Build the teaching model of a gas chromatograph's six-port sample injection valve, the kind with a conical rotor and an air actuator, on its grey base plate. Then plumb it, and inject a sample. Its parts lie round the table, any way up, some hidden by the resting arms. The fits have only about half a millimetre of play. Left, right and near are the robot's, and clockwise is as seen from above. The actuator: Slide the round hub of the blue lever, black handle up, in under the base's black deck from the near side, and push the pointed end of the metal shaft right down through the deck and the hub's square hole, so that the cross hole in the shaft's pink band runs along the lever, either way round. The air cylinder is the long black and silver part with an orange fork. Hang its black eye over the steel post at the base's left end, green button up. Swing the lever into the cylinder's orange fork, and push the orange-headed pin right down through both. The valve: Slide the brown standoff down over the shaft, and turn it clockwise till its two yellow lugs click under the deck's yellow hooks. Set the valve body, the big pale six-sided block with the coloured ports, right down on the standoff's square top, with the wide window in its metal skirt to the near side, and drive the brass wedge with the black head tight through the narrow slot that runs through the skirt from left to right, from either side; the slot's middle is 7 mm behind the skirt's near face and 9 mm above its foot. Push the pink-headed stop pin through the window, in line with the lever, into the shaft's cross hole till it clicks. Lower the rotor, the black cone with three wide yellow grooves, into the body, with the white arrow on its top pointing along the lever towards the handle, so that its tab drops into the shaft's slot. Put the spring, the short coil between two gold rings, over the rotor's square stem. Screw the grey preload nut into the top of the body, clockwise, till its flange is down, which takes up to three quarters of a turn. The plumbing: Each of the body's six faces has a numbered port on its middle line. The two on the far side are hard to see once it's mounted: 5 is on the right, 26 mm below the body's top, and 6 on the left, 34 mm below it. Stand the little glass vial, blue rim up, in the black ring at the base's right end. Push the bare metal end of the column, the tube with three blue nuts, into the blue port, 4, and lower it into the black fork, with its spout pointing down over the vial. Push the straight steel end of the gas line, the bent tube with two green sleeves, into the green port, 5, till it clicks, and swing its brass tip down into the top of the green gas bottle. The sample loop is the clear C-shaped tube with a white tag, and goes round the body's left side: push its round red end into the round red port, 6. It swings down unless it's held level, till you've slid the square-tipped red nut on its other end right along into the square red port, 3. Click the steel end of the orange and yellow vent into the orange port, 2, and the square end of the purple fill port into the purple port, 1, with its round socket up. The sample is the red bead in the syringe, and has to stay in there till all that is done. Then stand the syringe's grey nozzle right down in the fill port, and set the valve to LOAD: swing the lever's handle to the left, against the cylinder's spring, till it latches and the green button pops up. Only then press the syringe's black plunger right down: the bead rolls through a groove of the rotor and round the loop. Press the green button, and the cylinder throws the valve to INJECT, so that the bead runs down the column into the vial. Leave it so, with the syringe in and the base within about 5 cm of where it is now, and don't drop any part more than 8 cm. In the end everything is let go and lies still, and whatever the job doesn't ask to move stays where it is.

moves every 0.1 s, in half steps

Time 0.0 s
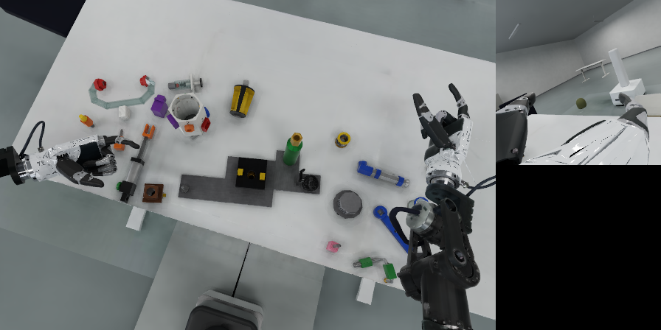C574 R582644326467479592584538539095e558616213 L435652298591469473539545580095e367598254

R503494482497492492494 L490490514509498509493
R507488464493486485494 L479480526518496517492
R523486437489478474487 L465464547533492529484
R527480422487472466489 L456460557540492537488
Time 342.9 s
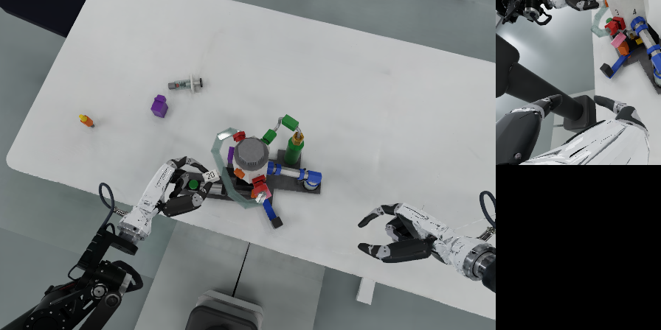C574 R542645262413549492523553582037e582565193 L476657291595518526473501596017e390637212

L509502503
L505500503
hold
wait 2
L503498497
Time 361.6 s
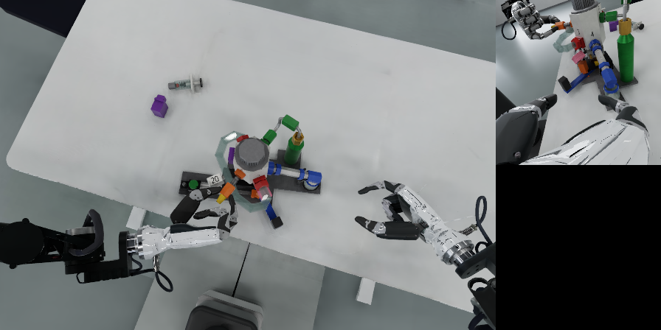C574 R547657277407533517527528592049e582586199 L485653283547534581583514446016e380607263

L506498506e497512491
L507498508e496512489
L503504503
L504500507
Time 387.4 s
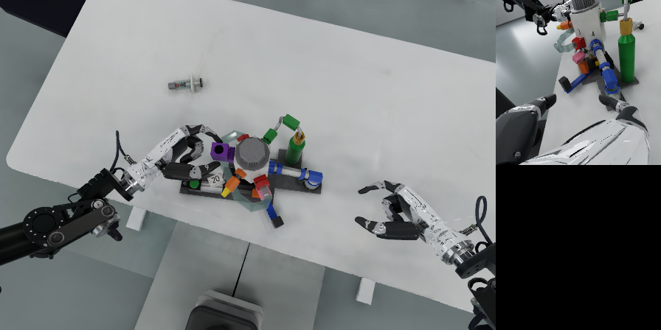C574 R547657277407533517527528592050e582586199 L481650302597480488512499599040e382623250

L492504503498498501513
L495504504
L480498504
L468496504
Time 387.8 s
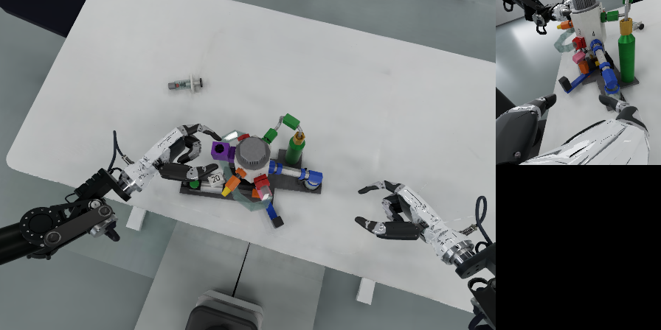C574 R547657277407533517527528592050e582586199 L479650302597480489511500599045e380622250

L466498505
L470500506e485500480
L476500504e489504478
L480508498
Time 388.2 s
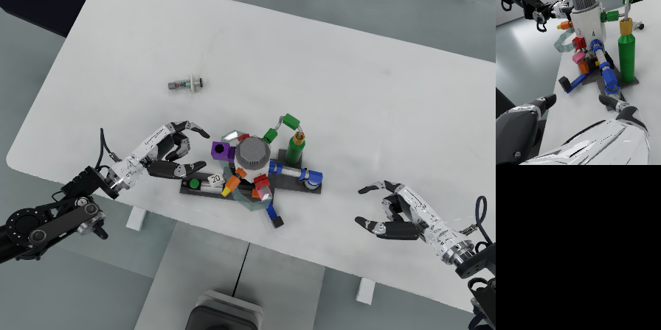C574 R547657277407533517527528592050e582586199 L475649303597481489511500599045e378622247

L483504499
L484500503
L486500503
L484500503
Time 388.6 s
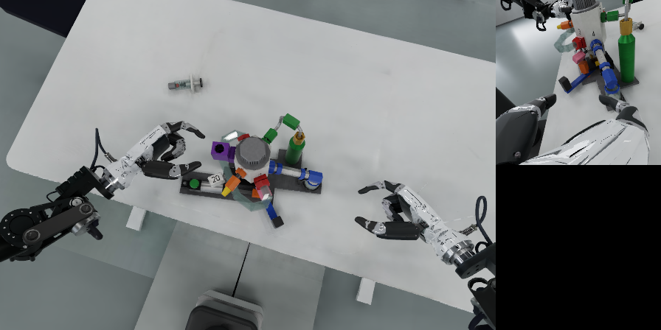C574 R547657277407533517527528592050e582586199 L472648303597481489511500599046e376621246

L484500503e494506483
L491502503e499508484
L496510495
L499506496
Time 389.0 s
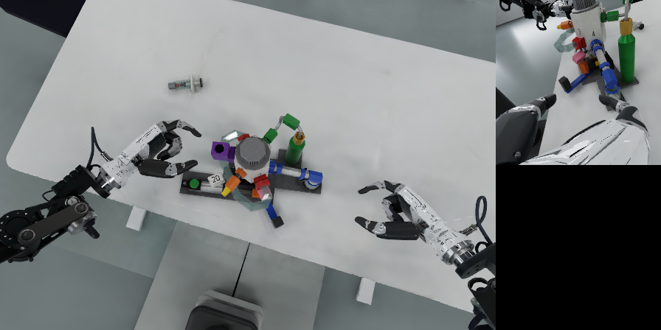C574 R547657277407533517527528592050e582586199 L471648303598481489511500599046e376621245

L497504499
hold
L498504501
hold
L494508515502498512500
L489512531503496522500
L484512554507496534500
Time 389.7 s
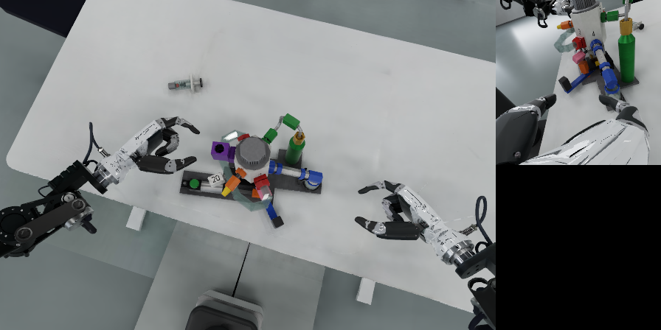C574 R547657277407533517527528592051e582586199 L469651307599492491509501600046e375619247

L480516568508494544500
L474520587512490555494
L471528598513490565494
L471530609516490566500
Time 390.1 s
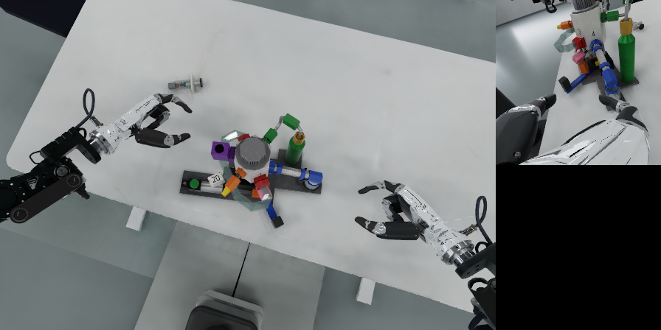C574 R547657277407533517527528592051e582586199 L463660324593535498503498600046e376612256

L473532614516490566500
L480534606514490561500
L489530594512490555500
L493532580509492547500
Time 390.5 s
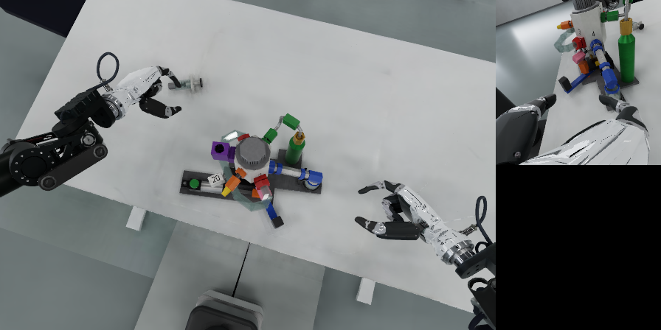C574 R547657277407533517527528592051e582586199 L456671343568573508498490600046e388608268

L500528570509494539500
L500528557507496534500
L503524547505496528500
L503518535504496520500
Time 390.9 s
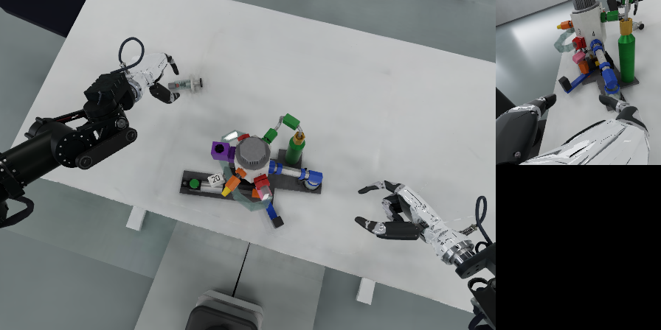C574 R547657277407533517527528592051e582586199 L454677354548587514497486599046e401609273

L506512525503498514500
L504506513503500508500
L508498506
L503498501
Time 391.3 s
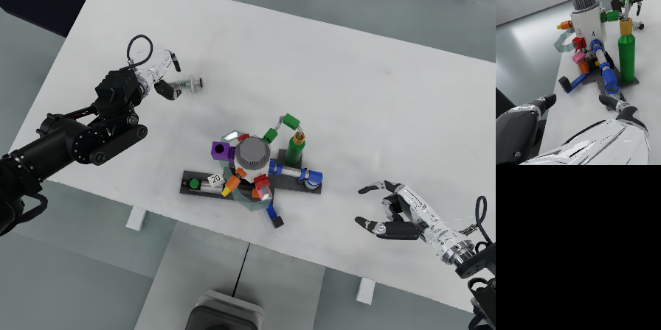C574 R547657277407533517527528592051e582586199 L454678357543589515498484599046e406610274

hold
hold
L509514503
L516528505
L522534501
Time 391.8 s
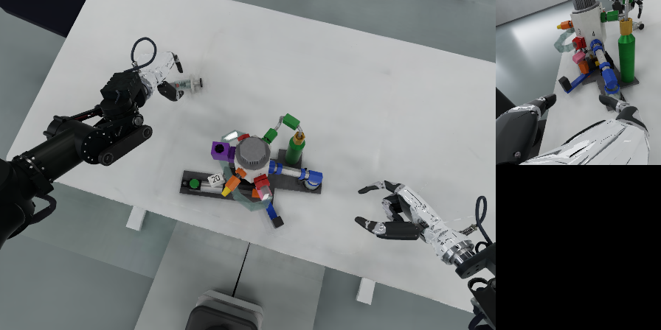C574 R547657277407533517527528592051e582586199 L455682358543589516497484599046e409611274

L522530501
L513516502
L508504499
L504502501500500500483
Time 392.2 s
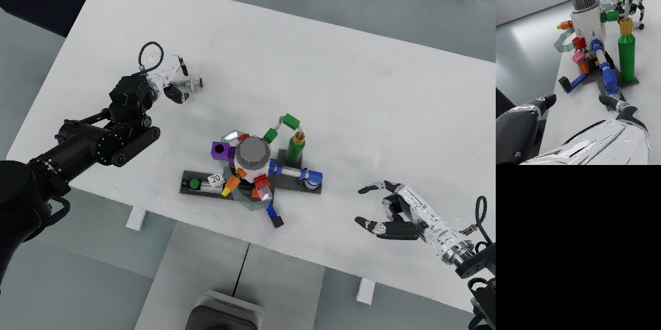C574 R547657277407533517527528592051e582586199 L457685358543589515498484599040e414613274

L504504501500500500483
L504502501500500500469
L503500501500500500476
L503500501500500500484
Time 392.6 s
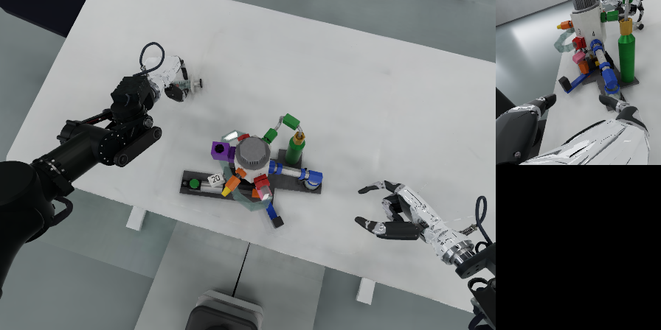C574 R547657277407533517527528592051e582586199 L457686358543589515497484599021e415613274

L502498499500500500485
L502498499500500500485
L498480501
L497460503
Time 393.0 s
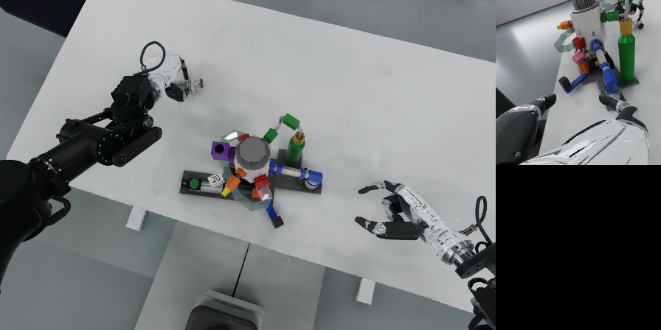C574 R547657277407533517527528592051e582586199 L458684357543589515498485599021e413612274

L497452505
L497456505
L497474503
L499488503
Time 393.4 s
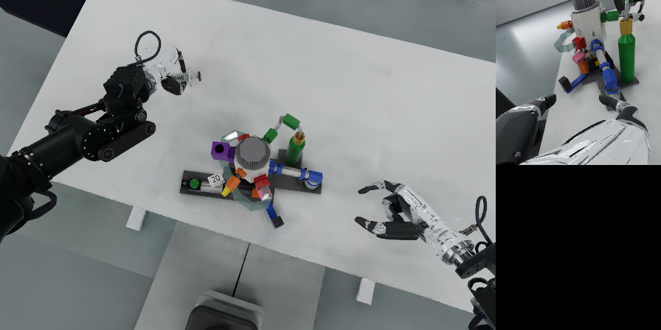C574 R547657277407533517527528592051e582586199 L458677358543589515498484599021e409609275

hold
hold
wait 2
L507480496499500490490
L515464489499502477490
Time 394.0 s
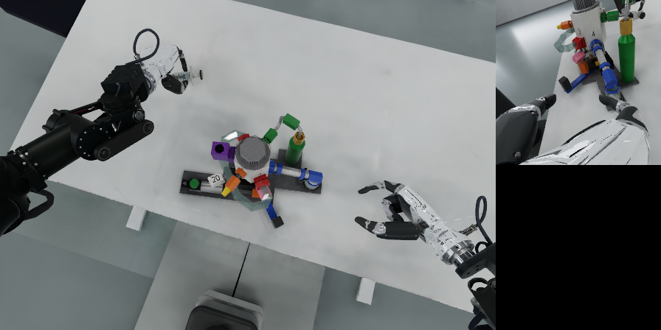C574 R547657277407533517527528592051e582586199 L460674357548586514497485599021e406609275

L521442480499504465490
L523430473498504456490
L529414459499506446490
L532408443498506435490
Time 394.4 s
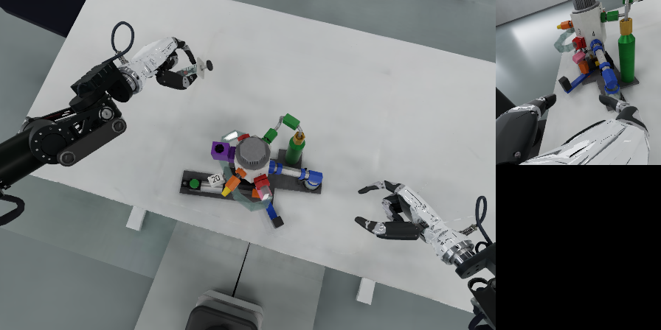C574 R547657277407533517527528592051e582586199 L468656350578562511496487599021e394608271

L530412425498508429490
L526424413496508430490
L524438399494508430490
L527444392496508430490
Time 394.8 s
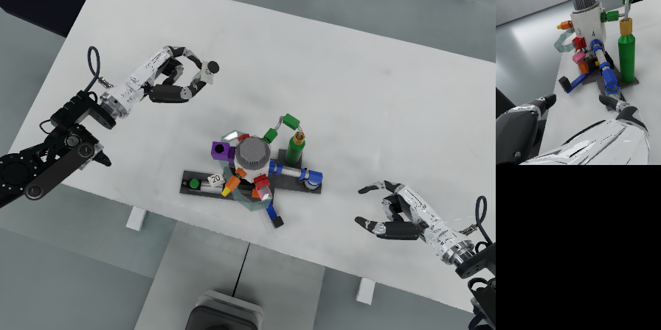C574 R547657277407533517527528592051e582586199 L476637333599513505496490599021e383614260

L524460389494506437490
L522470389493506441490
L518478397493506447490
L514486409493506454490
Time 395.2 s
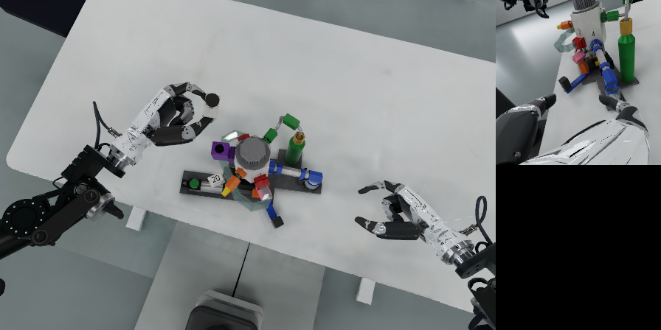C574 R547657277407533517527528592051e582586199 L480629312596472500498493600021e381624248

L511490427496504463490
L510494440496502470490
L509518463496502482490
L505538484496502493490
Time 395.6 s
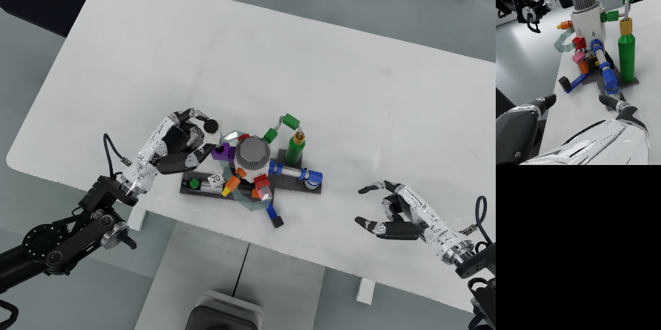C574 R547657277407533517527528592051e582586199 L482628302590456499499495600021e384630241

L503528497
L503510497
L501502497
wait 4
L501504497
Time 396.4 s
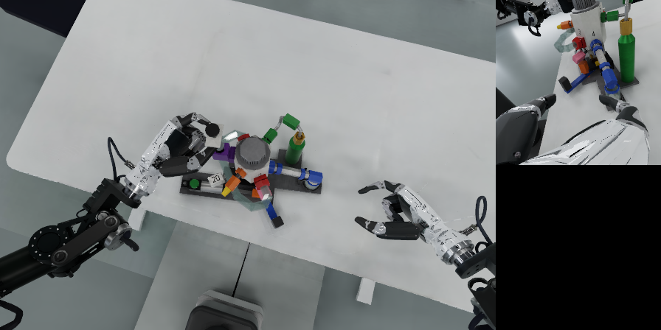C574 R547657277407533517527528592051e582586199 L482631302590455499499496600021e385631240

L501508497499500503490
L499508498
L499506498
L500506500e507510483
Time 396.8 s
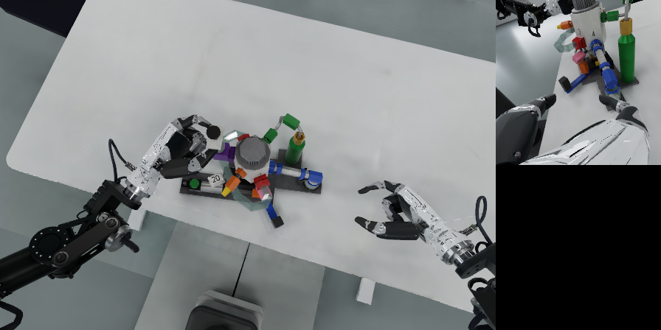C574 R547657277407533517527528592051e582586199 L482633301590456499499496600021e385631239

L500508500e510512480
L500512500
L498510501
L499514503
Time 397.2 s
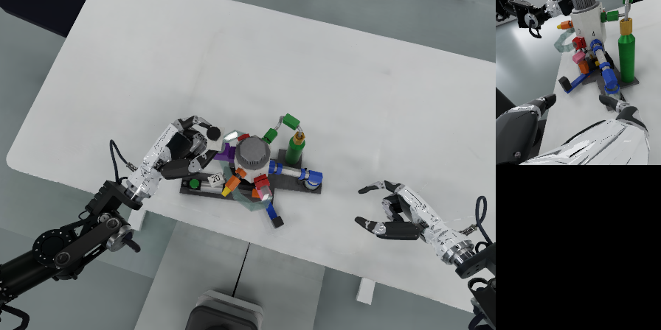C574 R547657277407533517527528592051e582586199 L482633301590455499499495600021e387633237

L500500500500500500490
hold
hold
hold
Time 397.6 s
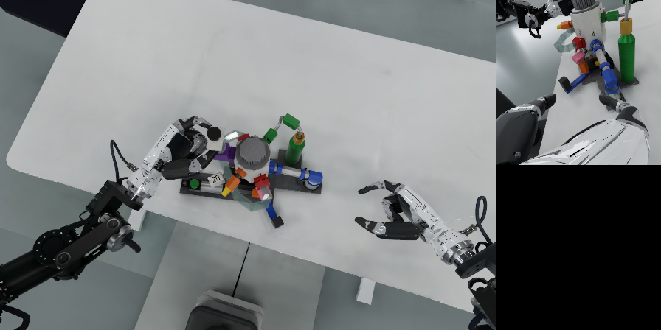C574 R547657277407533517527528592051e582586199 L482633301590455499499496600021e387633237

hold
L498498501
L498494501
L497494503
L494494506499498503490
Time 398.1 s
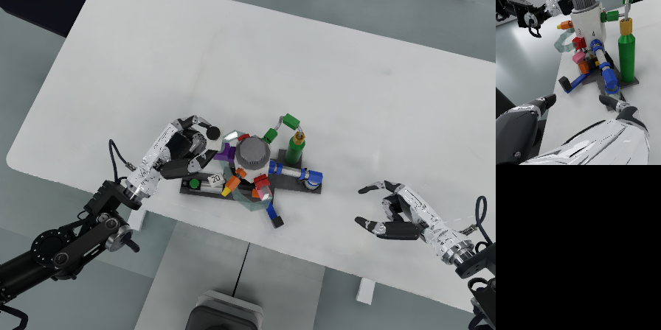C574 R547657277407533517527528592051e582586199 L482633301590456499499496600021e386633237

L496500506e502506487
L497502503e508510485
L501508497
L502506499
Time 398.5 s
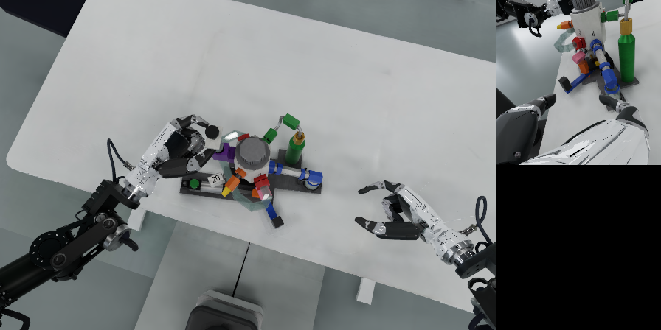C574 R547657277407533517527528592051e582586199 L481634302590457500499496600021e387634235

L502506499
L502506499
L502508499
L502510499e513510487
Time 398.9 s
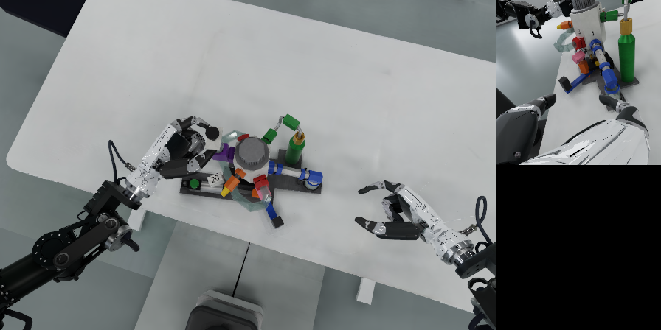C574 R547657277407533517527528592051e582586199 L481635302590457500498496600021e387634235

L502506499e512510485
L500506500
L500506500
L501506502
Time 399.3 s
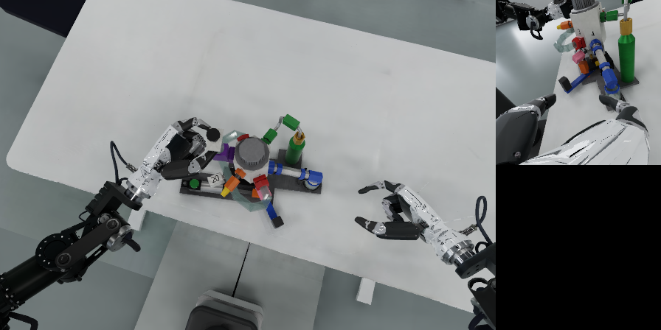C574 R547657277407533517527528592051e582586199 L481637302590457500499496600021e389635233

L501506502
L502504499
L502506499e513508487
L502508499e514510485
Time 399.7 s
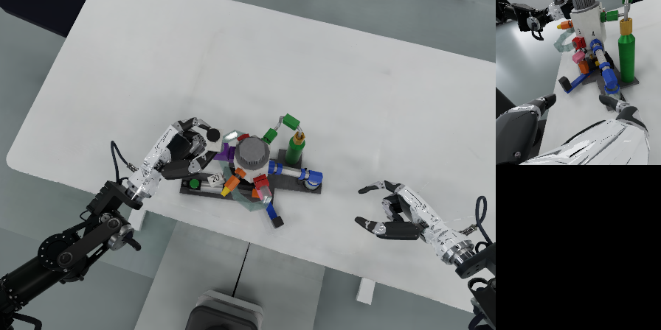C574 R547657277407533517527528592051e582586199 L481637302590457499499495600021e390636232

L502510499
L502510499
L500500500500500500490
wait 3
L500502500500500500514
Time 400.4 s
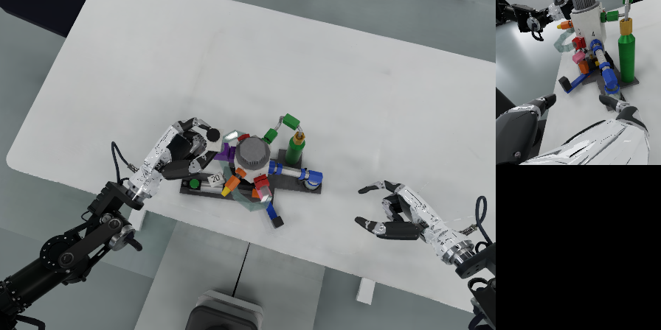C574 R547657277407533517527528592051e582586199 L481637302590456499498495600021e391637231

L500502500500500500513
L500502500500500500508
hold
hold
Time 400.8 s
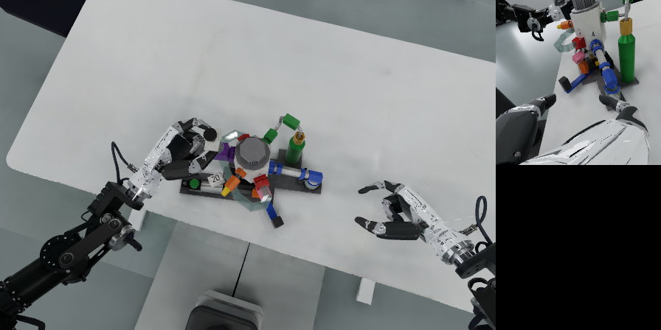C574 R547657277407533517527528592051e582586199 L481637302590457500498495600022e391637231

hold
L498500501500500500527
L494502500500500500527
L494502500500500500513
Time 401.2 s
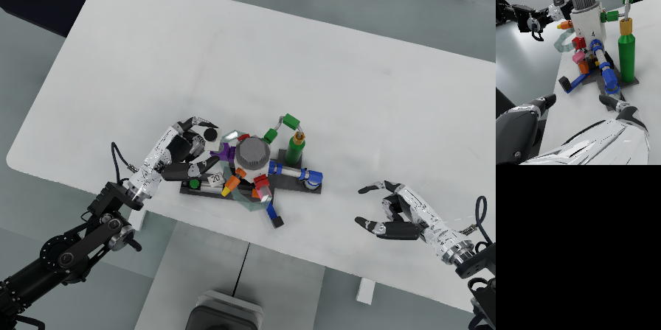C574 R547657277407533517527528592051e582586199 L481637302590456499499495600045e391637231

L494502502
L482504502
L471508501
L469512502
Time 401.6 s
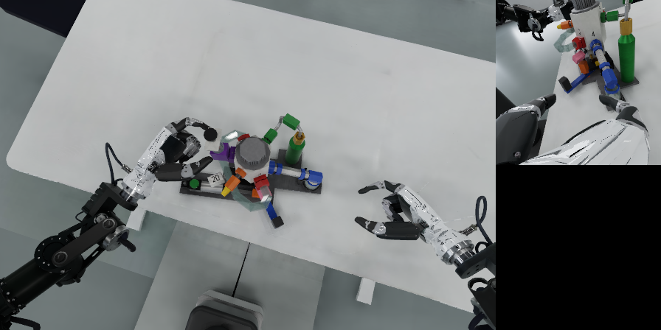C574 R547657277407533517527528592051e582586199 L477638302590456499499495600046e389636230

L475510500e496502482
L479508501e500504481
L487510498
L487506500
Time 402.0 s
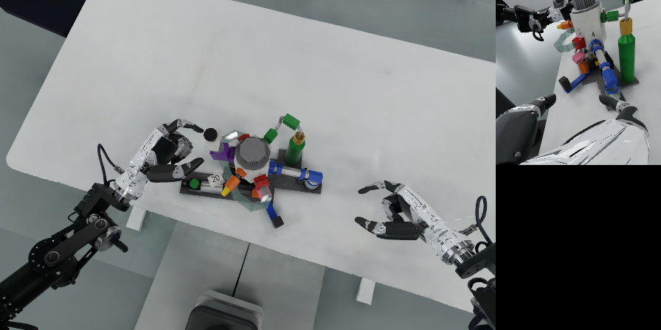C574 R547657277407533517527528592051e582586199 L474640302590456499499495600046e388636228

L487504500
L487504500
L488504502e504504486
L488504502e507506483
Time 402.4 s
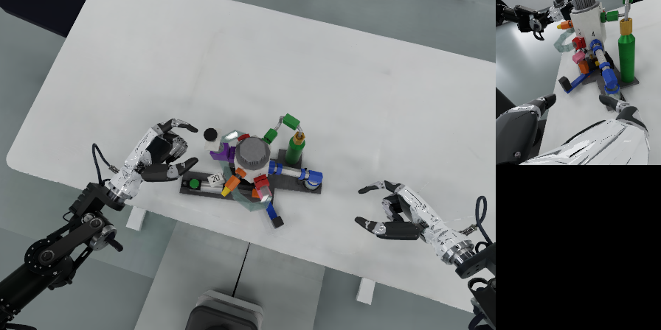C574 R547657277407533517527528592051e582586199 L471640302590457499499495600046e388636226

L495506497
hold
hold
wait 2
R472504490
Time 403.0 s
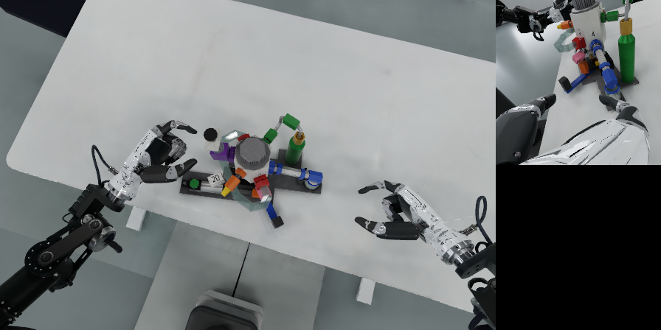C574 R546657277407534517527528592051e582586199 L471641302590456499498495600046e388636225

R445506480
R418524468
R406544464
R405560462
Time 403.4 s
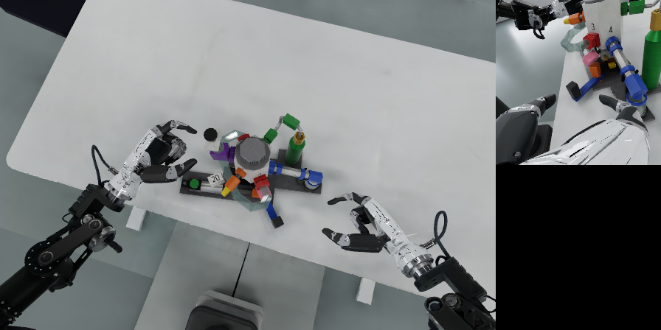C574 R531663272408534518528527592051e581588199 L471641302590456499498495600046e388636225

R417562466
R433552476
R440542484
R449532494
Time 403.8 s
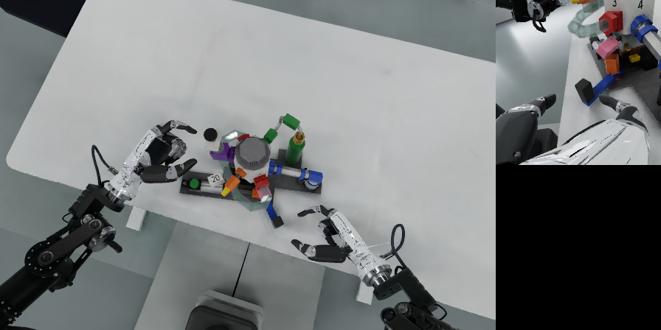C574 R519673268407534518528528592051e578597202 L471641302590456499498495600046e388636225

R454528496
R472514499
R489504499
hold
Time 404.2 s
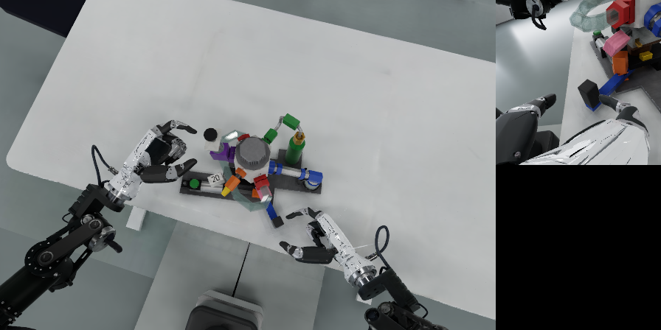C574 R514675267407534517527528592051e576600204 L471641302590456499498495600046e388636225

hold
R488500496
R475500489
R456500481
R446500476
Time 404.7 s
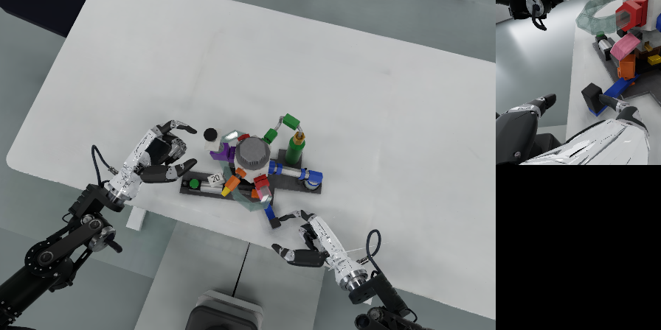C574 R509675266408534518528527592051e575601205 L471641302590456499498495600046e388636225

R437502475
R434502480
R430500487
R430500492
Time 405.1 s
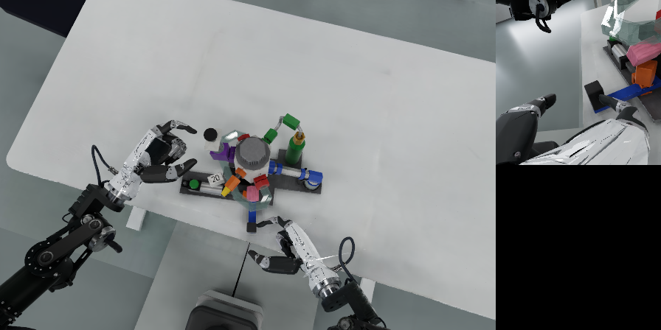C574 R497675263408534518528528592051e572605208 L471641302590456499498495600046e388636225

R429498501
R432498506
R455496504e481522506
R465498509e485520501
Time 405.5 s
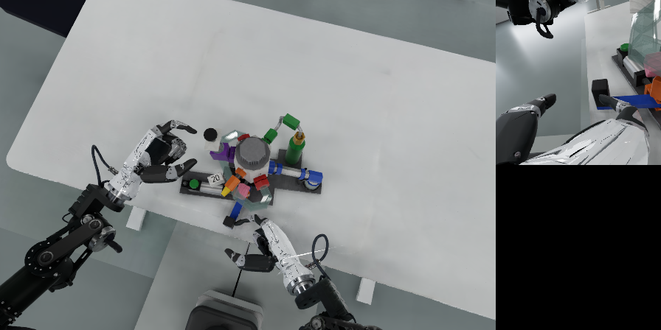C574 R486675265407534517527528592051e566609211 L471641302590456499498495600046e388636225

R470502510
R468498511
R473498509
R484498508
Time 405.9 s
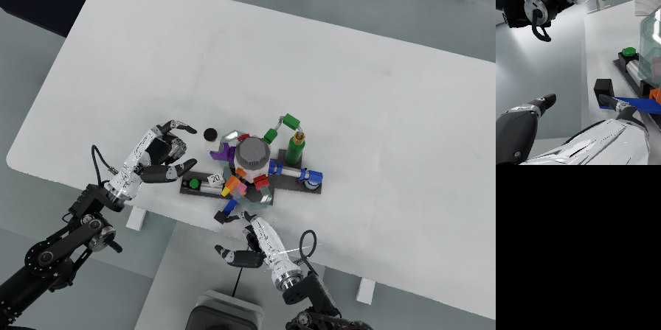C574 R482675266407534517527528592051e564611213 L471641302590456499498495600046e388636225

R488498508e496512493
R486498509e495516491
R487502506
R485500507
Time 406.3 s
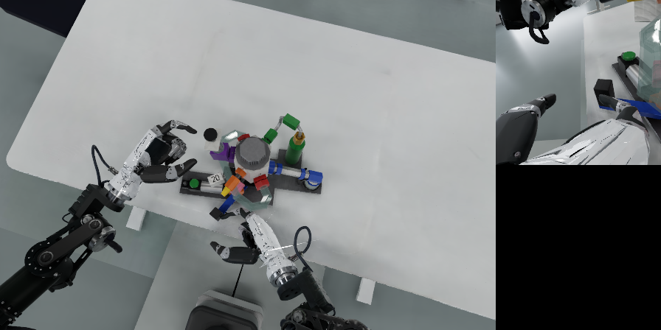C574 R480675268407534517527528592051e562613212 L471641302590456499498495600046e388636225

R485498507
R489498506
R495498504e499510492
R497498503e501510489
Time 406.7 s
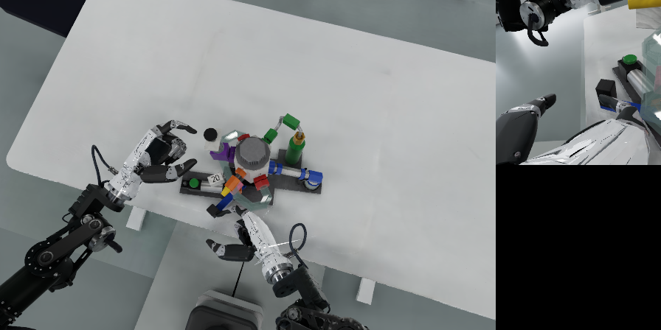C574 R477675269407534517527528592051e561614212 L471641302590456499498495600046e388636225

hold
hold
hold
hold
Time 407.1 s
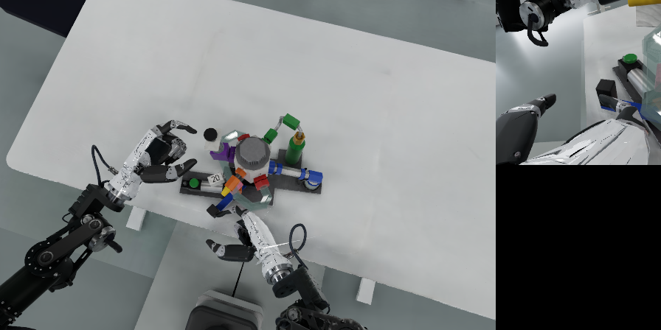C574 R477675269407533517527528592051e562615211 L471641302590456499498495600046e388636225

R510498492
R520496483
R525492479
R525490481
